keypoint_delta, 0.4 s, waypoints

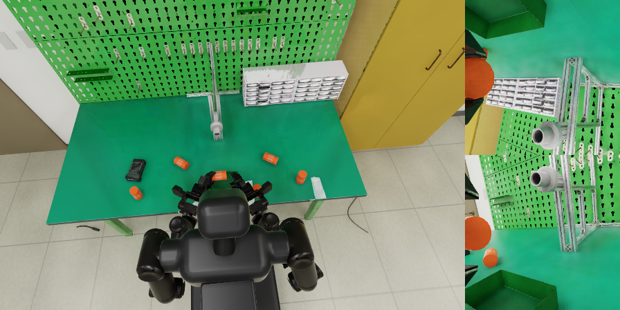R -35 1226 613, -56 23 79, 2 96 -27, 70. L -137 1235 631, 43 23 87, -3 -96 27, 47. Camera 1394, -2 85 53, 100 3 0

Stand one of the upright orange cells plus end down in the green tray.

R455504523498502496499494500 L500497500501515496500483506
